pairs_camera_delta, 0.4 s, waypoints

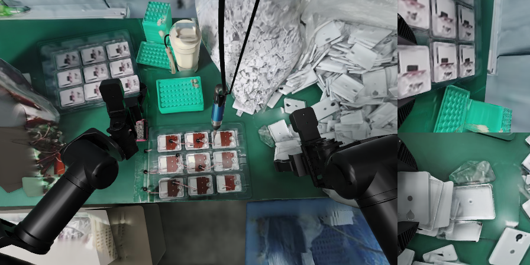R 264 80 734, -2 9 100, 96 -28 4, 67. L -219 -141 795, -13 -67 73, 99 -15 4, 72. Camera 755, 0 -25 -97

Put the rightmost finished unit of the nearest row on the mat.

R: position x=+2 y=+1 z=+0 rotation rx=-0.3 ry=+0.4 rz=+0.1 grip=-3 | L: position x=+0 y=+0 z=+0 rotation rx=+0.0 ry=+0.0 rz=+0.1 grip=-5
